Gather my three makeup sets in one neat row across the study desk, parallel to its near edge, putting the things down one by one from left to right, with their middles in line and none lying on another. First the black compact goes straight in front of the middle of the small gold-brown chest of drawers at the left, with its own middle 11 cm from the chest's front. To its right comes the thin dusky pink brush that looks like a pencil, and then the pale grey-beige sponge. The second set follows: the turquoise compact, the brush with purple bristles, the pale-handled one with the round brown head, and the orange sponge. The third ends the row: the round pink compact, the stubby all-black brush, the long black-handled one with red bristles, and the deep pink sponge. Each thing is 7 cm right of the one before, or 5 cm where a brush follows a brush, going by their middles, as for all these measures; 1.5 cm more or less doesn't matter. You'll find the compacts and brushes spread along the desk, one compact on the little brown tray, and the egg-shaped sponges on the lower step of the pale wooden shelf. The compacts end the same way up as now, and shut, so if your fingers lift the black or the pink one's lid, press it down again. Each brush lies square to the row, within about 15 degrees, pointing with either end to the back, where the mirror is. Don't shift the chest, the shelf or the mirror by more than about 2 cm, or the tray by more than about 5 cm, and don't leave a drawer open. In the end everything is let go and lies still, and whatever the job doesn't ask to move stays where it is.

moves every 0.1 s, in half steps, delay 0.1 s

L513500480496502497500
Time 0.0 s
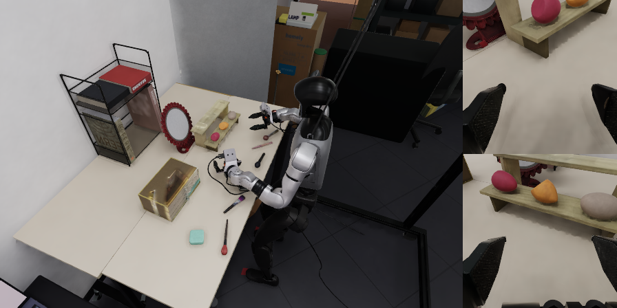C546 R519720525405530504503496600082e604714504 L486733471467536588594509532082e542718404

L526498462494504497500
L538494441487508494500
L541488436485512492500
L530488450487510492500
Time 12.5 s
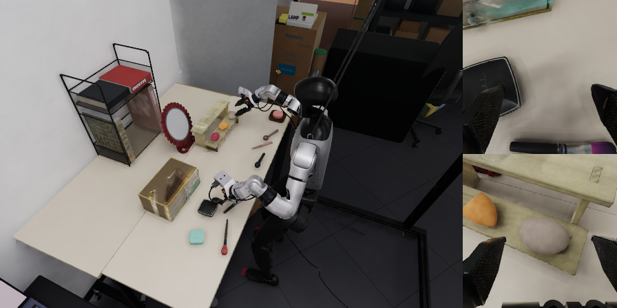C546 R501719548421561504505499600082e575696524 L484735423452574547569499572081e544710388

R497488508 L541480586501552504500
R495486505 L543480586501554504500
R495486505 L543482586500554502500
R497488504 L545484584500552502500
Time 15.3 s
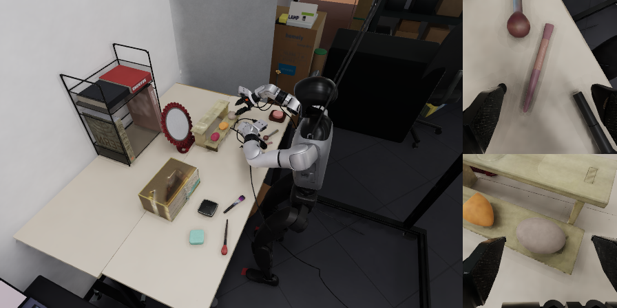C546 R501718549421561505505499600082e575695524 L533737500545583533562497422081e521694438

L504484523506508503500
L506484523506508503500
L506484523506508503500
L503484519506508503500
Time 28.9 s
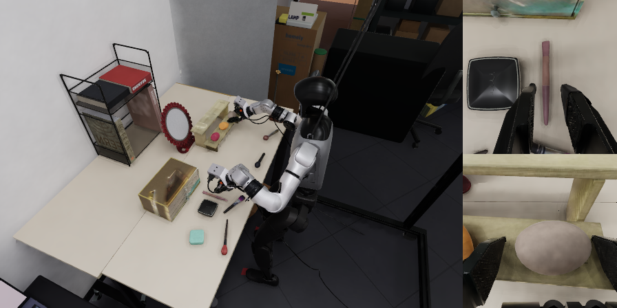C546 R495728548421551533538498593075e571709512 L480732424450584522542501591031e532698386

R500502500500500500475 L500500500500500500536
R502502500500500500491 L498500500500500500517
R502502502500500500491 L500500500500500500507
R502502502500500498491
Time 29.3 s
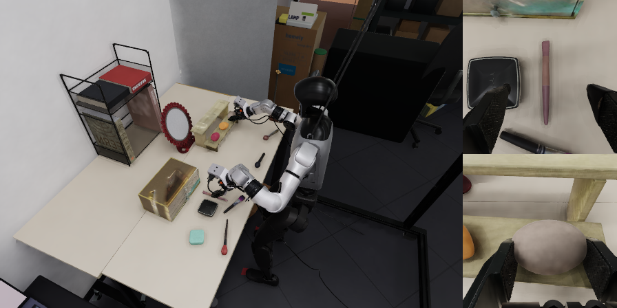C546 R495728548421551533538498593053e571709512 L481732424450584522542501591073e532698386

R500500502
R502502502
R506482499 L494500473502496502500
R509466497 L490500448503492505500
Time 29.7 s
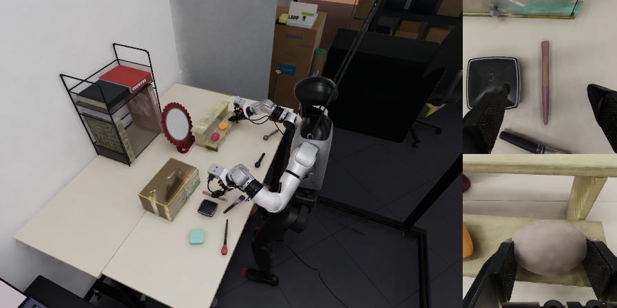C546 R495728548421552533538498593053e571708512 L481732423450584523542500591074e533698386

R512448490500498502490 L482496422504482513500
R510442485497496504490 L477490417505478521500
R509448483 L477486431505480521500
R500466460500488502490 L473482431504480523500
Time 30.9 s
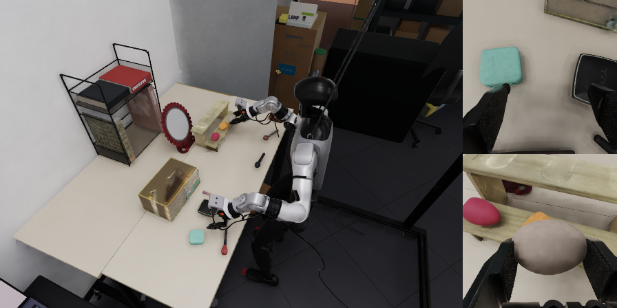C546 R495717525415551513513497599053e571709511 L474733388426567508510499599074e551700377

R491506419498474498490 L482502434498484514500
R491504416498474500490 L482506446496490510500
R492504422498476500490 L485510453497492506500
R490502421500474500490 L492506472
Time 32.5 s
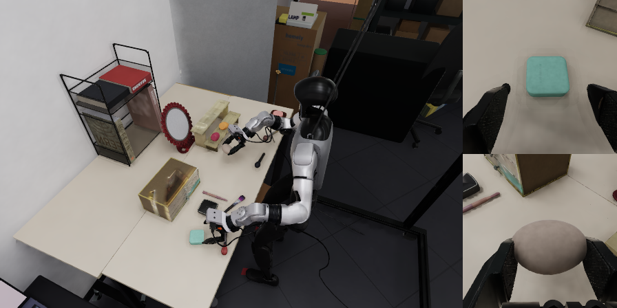C546 R488721472423552462454498589053e561709504 L470734375420561500499500600074e552700377

R490514423500474500490
R490512427500476500490
R491518428498476500490
R490522425498476500490
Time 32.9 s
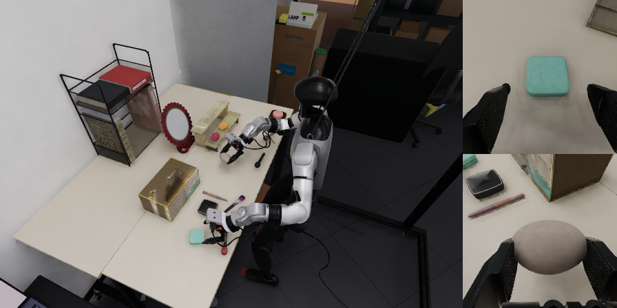C546 R487724460430552451442498581053e557708500 L470734375421561500499500600074e552700377

R491520432498478500490
R491528434500476500490
R492534436500476500490
R492534436498476502490
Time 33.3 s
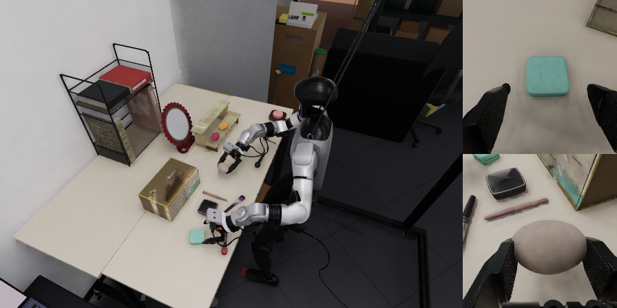C546 R485728448438552442431499572053e554706496 L470734375421561500499500600074e552700377

R493534454498482502490
R495532469498488502490
R498528477500492502490
R497522479500494502490
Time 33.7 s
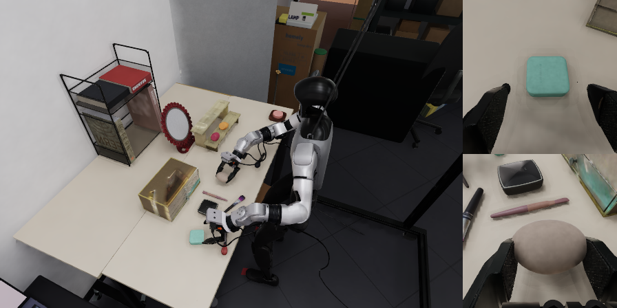C546 R484735441444552436424499565053e551705491 L470734375421561499499500600074e552700377

R499514484
R498510488
R500510490
R500512490
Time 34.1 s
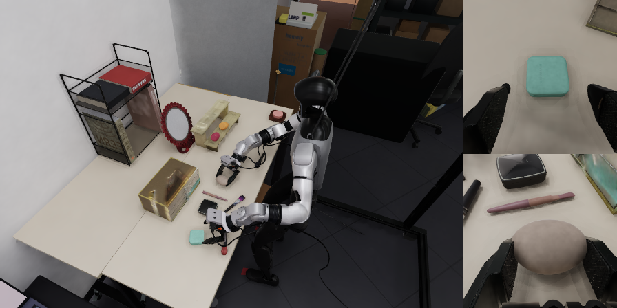C546 R484738440444552435423498564053e551705489 L470734375421561499499500600074e552700377

R499512492
R502514490
R502508490
R504502490
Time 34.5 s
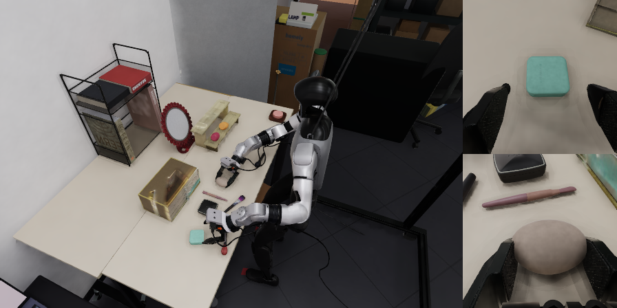C546 R483741440444552435423497564053e551706488 L470734375421561499499500600074e552700377

R503498492
R504498490
R503498492
R503498492
R501498492
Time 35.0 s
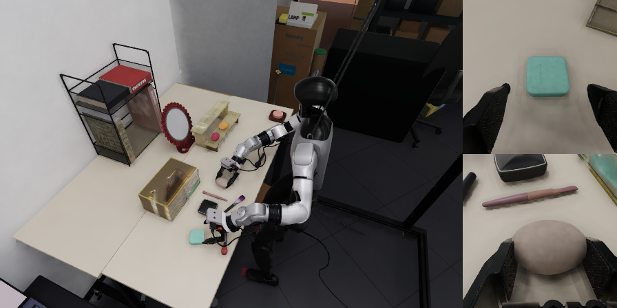C546 R484741439444552435423498564053e551706487 L470734375421561499499500600074e552700377

R501498494
hold
hold
hold
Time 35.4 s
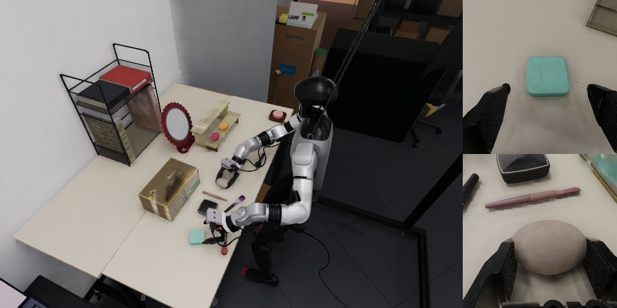C546 R484741438444551435423498564053e551706487 L470734375421561499499500600074e552700377

R500500500500500500526
R500500500500500500526
R500500500500500500517
hold
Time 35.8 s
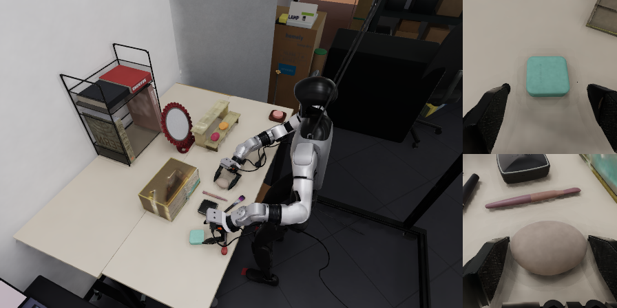C546 R484741438444551434423498564076e551706487 L470734375421561499499500600074e552700377

hold
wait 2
R500488500 L490508500500500488500
R500476500 L482514501500500476500
R501458504 L482522501501500466500
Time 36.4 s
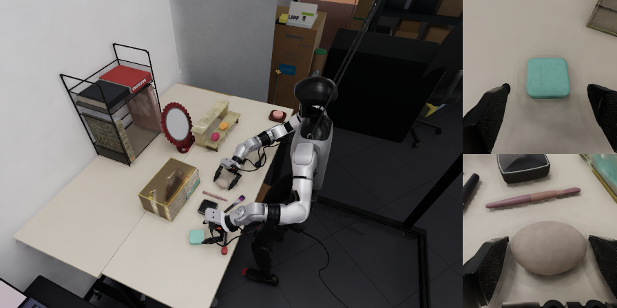C546 R484740438445552434423498563077e551706487 L468734375422563499500501600074e550699377

R503446507 L496534501502500460500
R507438509 L500534500502500462500
R509442509 L502530498501500466500
R509448509 L503526496500498474500
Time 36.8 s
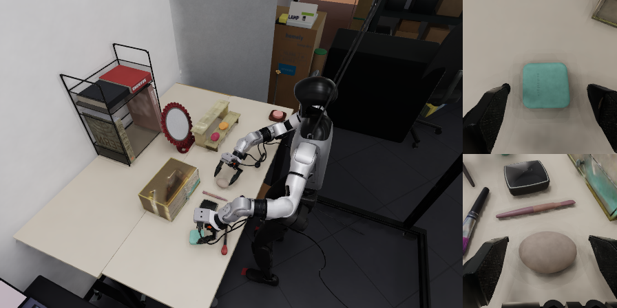C546 R485733440445552434422498563077e551705491 L465736376435576501501500600074e539694379

R505464507 L505520495499498482500
R501480504 L503524496498500488500
R498490502 L494522497499500494500
R497492504 L490522498
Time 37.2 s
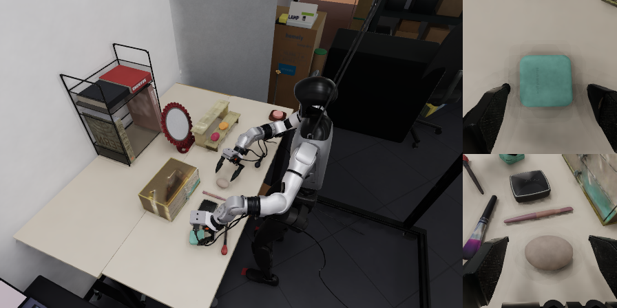C546 R486728440446552434422498563077e551705493 L465740376443582500500500600074e534692382

R497492504 L492522501499500496500
R495492503 L494520501
R495496503 L491518503
L493518503501502496500
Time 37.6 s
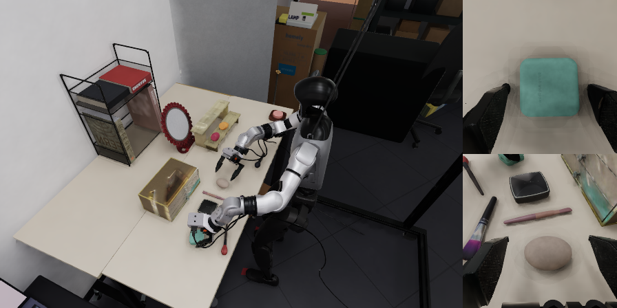C546 R486727441445551434422498563077e551704493 L464743376444583500500500600074e532693384

L493514503
L498510502
L499506504
L497502506
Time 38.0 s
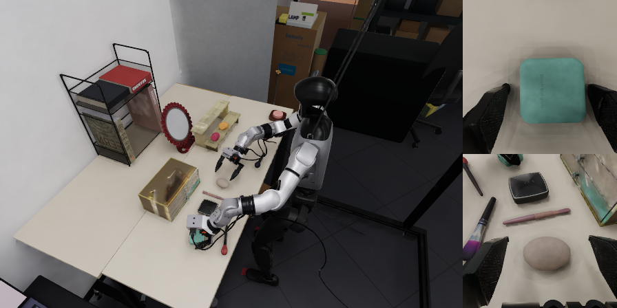C546 R486727441445551434423498563077e551704493 L463745375445584500500500600074e530693385

L497500508
L497500508
L499502506
hold
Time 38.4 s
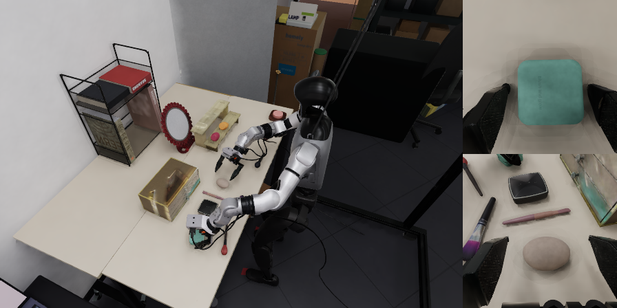C546 R486727441445551434423498563077e551704493 L463745376445584500501500600074e530693385

hold
hold
L500500502500500500460
L500500502500500500460
L500500500500500500473
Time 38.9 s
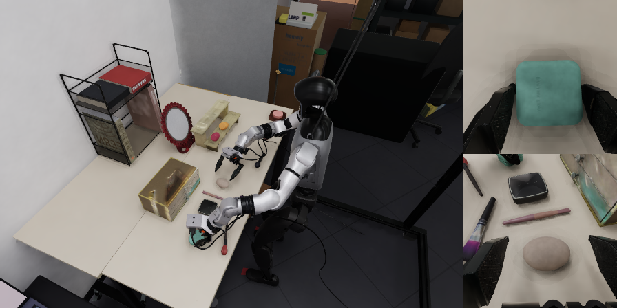C546 R486727441445551434423498563077e551704493 L463745376445584500501500600057e530693385

L500500500500500500482
L500500500500500500482
L500500500500500500482
R515500523500500498500 L500484500
R529500545 L500466500
R543498558503498496500 L503452509500508500490
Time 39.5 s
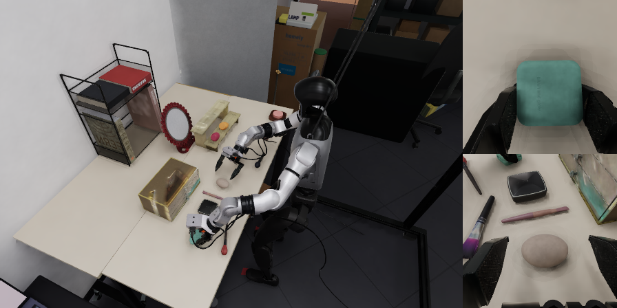C546 R487728444444552435423498564077e552705495 L463745376446584500501500600053e530692385

R547498558505498495500 L502440514502516502490
R541496549505498495500 L501450516502518502490
R543498549505498495500 L506456527502524502490
R544498554505498495500 L512464536502530502490
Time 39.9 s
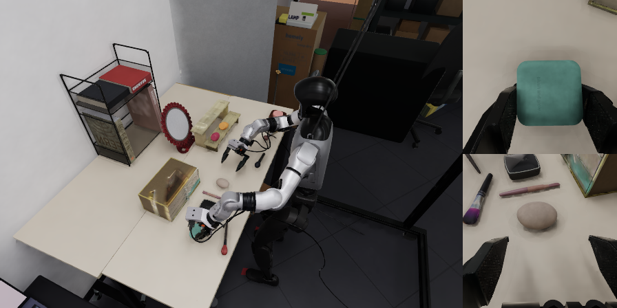C546 R493727455446556437423497564077e558706505 L464737378446584505510501600053e531688383

R540502553505500495500 L513466534500530502490
R540498551503498494500 L511468544502530502490
R543500558503500492500 L510468548502532502490
R537500557503500494500 L513474543502530502490
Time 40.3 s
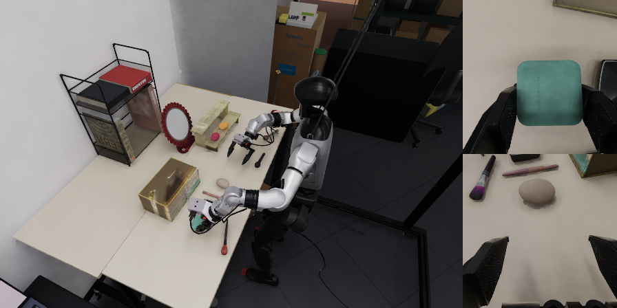C546 R500728465448560439423497563077e564704512 L466732385448584514528501596053e533686380

R540498551503500494500 L513478545502530502490
R541498559505500495500 L514476549502532502490
R537500557505500495500 L511476546501530504490
R537498557503500496500 L513480545501530504490
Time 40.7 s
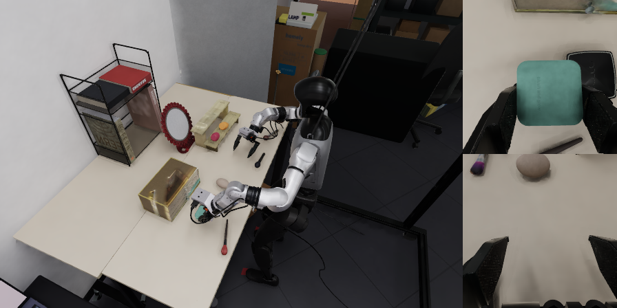C546 R507728476450564442423498564077e571702519 L469729393453585524545500589053e534683379

R539498561503500494500 L514484549502532502490
R535498558505502497500 L511482544501528504490
R536498554505500497500 L513486545502530502490
R541500561505500497500 L513484547499532504490
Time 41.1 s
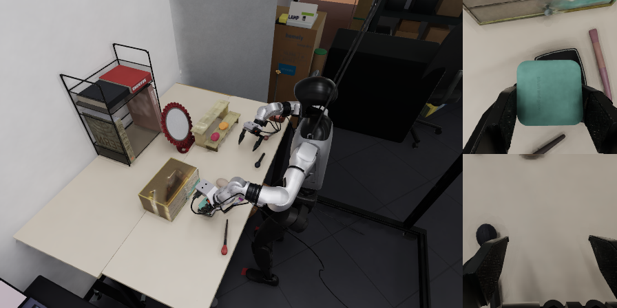C546 R513728486452567443423498564077e579698523 L473728402458584534561498579053e535682378

R535500560505502495500 L512486540499528504490
R535498560 L511486542499530504490
R538498567503502496500 L511486544499532506490
R536500565 L510488540499528506490
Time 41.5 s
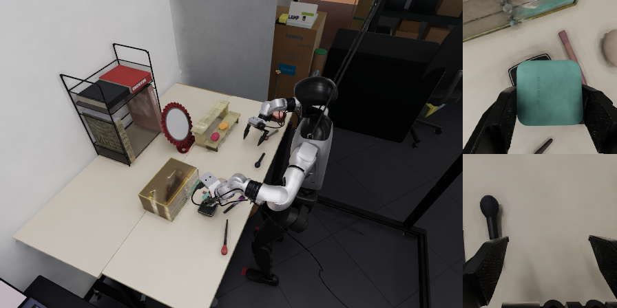C546 R520728496454570445422499563077e586694526 L476727411465584542575498567053e534681379

R516496537 L515492547499532504490
R505498519 L517490555499538504490
R502502511 L520494566499544504490
R502502511 L524500565500546502490
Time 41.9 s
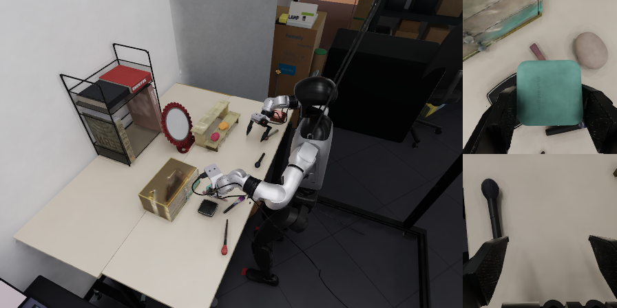C546 R523727501454570445422498563077e590692527 L479726420474584548587499549053e532681380

R502504511 L524502565500546502490
R504504511 L524504565500544502490
R505504509 L524506565500544502490
R503502505 L522508564500544502490
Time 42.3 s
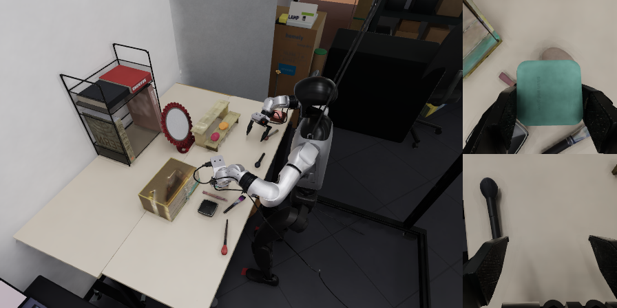C546 R523728501454570445423499563077e590691527 L484727433489583554597498523053e528683384

L522510562499546504490
L521514560499544504490
L521518560500544502490
L519522560502544502490
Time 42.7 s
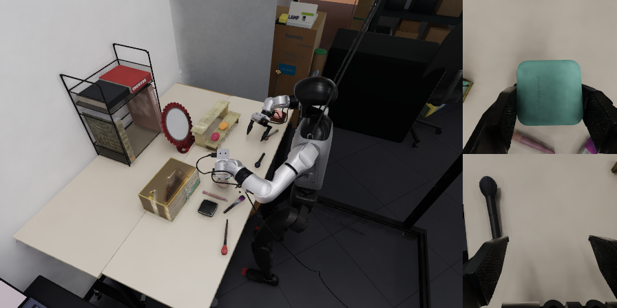C546 R524728502454570445423499564077e591691527 L489729445504583555600499494053e523686390

L517530555502544502490
L513532547499540504490
L505522531499528504490
L501524520501520504490
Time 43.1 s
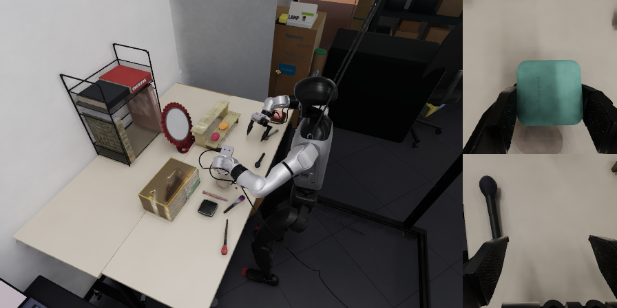C546 R524728502454570446423499564077e591691527 L494735455518583553595498469053e519690398

L498524514502512502490
L499524516504512503490
L498520512502508502490
L496512510502506502490
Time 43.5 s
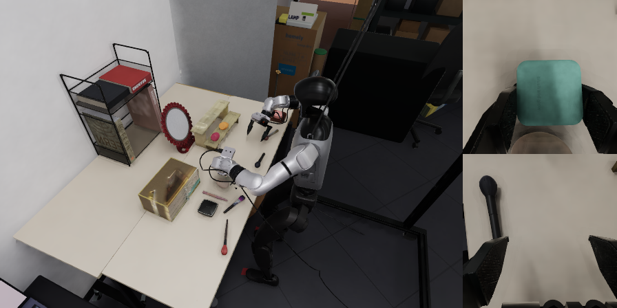C546 R524728502454570446423499564077e591691527 L495740458522583551592499461053e518692402

L497510506
L495508505
L495510505
L495510505
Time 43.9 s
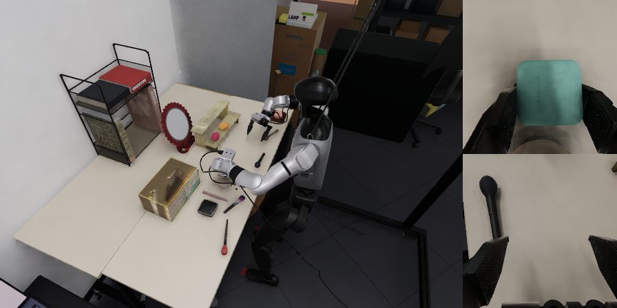C546 R524728502454570446423499564077e591691527 L495743458524584550591498459053e519693403

L495512505
L495506505
L495500505
L495496503
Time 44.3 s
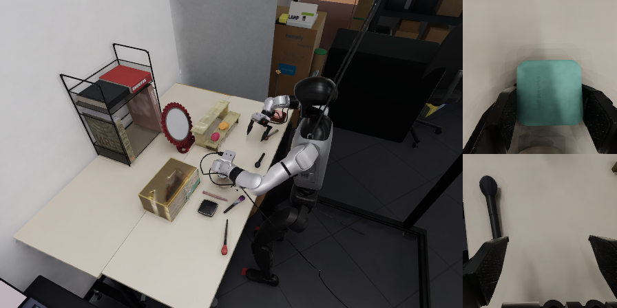C546 R524728502454570446423499564077e591691527 L495745458524583550591499459053e519694404

L495496503
L495496503
L495496503
L497496504
L497496504
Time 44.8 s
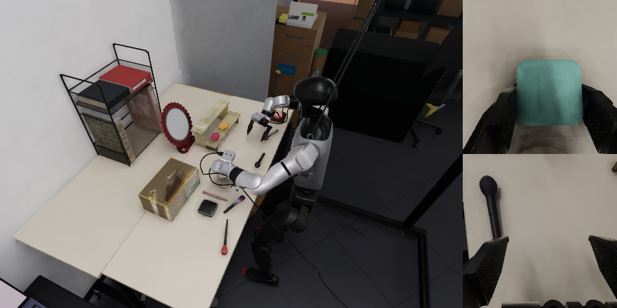C546 R524728502454570446423499564077e591691527 L495745458523583550591499459053e519694404

L498496502
hold
hold
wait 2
L500498502500500500516
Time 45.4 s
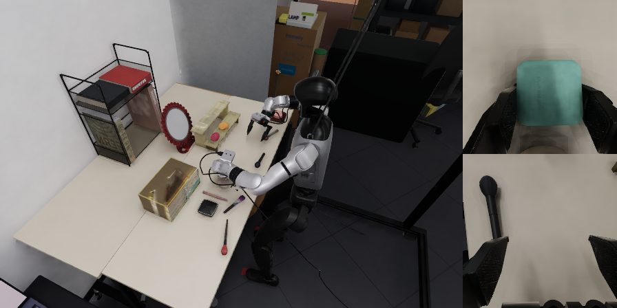C546 R524728502454570446423499564077e591691527 L494745458523583551592499460053e519694404

L500500500500500500516
L500500500500500500513
hold
hold
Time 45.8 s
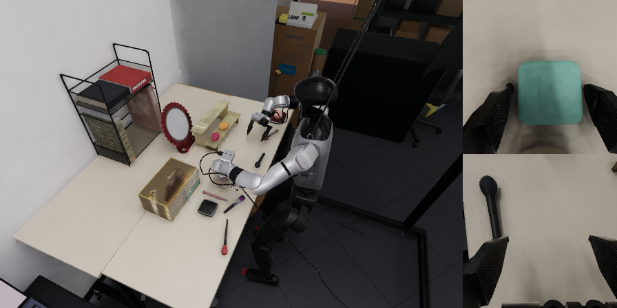C546 R524728502454570446423499564077e591691527 L494745459523583551592500460067e519694404

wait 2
L498484498
L499466496
L498444488
L501432484502502498500
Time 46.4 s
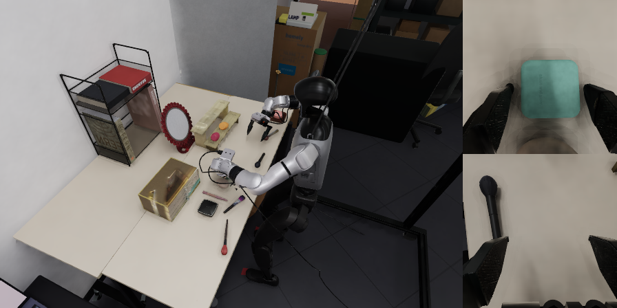C546 R524728502454570446423499564077e591691527 L493741458522584550591500459067e518693402

L504448460502506498500
L508466438502508498500
L510482439502508498500
L508486437502508498500
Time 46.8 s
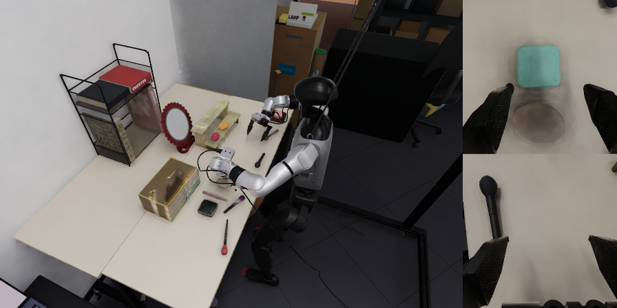C546 R524728502454570446423499564077e591691527 L493734449523584549590500457067e520688396

L509490431504510499500
L507494432504508499500
L505496432504508499500
L506496428502508498500
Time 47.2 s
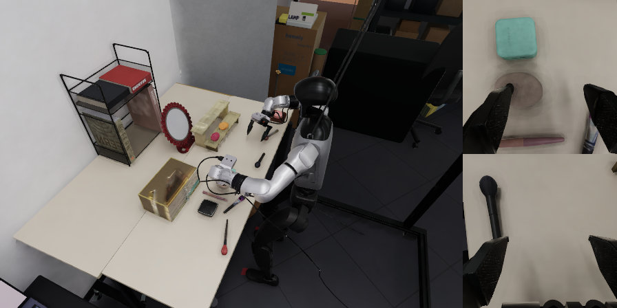C546 R524728502454570446423499564077e591691527 L495733437526584548588500452067e523685390

L503498430502506500500e514480478
L503498434502506500500e511480482
L508504438500506498500
L509508445
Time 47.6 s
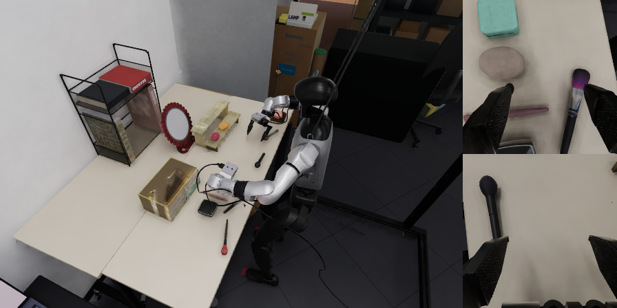C546 R524728502454570446423499564077e591691527 L496732426528583547585501447067e526683386

L506506450500502498500
L504504462
L503504470
L502506474
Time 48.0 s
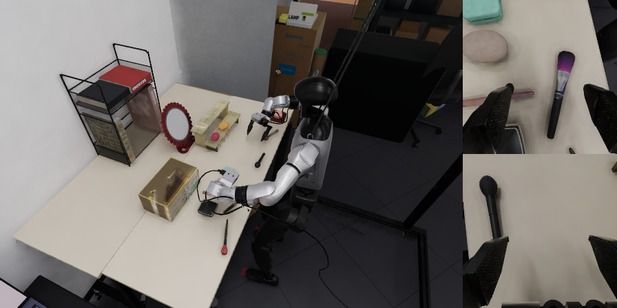C546 R524728502454570446423499564077e591691527 L497733419530583547583501445067e527683385

L502506474
L500506476500498498500e496492501
L502506478e495492503
L504510474
